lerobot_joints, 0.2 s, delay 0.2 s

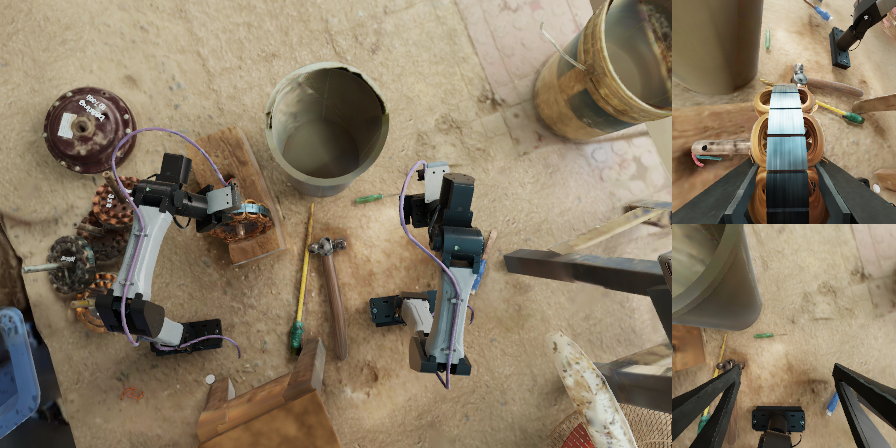R joints -12 75 91 -80 -7 -11, 277 -347 315, 45 2 -90, 1 -100 -2, 90. L joints -16 109 94 -78 43 66, 302 106 199, -22 -64 -73, -95 -4 32, 32. Camera 194 -124 1305, 5 -2 -100, -13 -99 1
{"right_j1.pos": -11.9, "right_j2.pos": 75.4, "right_j3.pos": 91.2, "right_j4.pos": -80.0, "right_j5.pos": -6.6, "right_j6.pos": -10.6, "right_grip.pos": 100, "left_j1.pos": -15.7, "left_j2.pos": 108.7, "left_j3.pos": 93.5, "left_j4.pos": -78.1, "left_j5.pos": 42.7, "left_j6.pos": 66.4, "left_grip.pos": 36}

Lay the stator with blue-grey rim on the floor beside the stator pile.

{"right_j1.pos": -11.9, "right_j2.pos": 75.4, "right_j3.pos": 91.2, "right_j4.pos": -80.0, "right_j5.pos": -6.6, "right_j6.pos": -10.6, "right_grip.pos": 100, "left_j1.pos": -16.1, "left_j2.pos": 109.8, "left_j3.pos": 105.8, "left_j4.pos": -89.4, "left_j5.pos": 41.6, "left_j6.pos": 65.3, "left_grip.pos": 0}
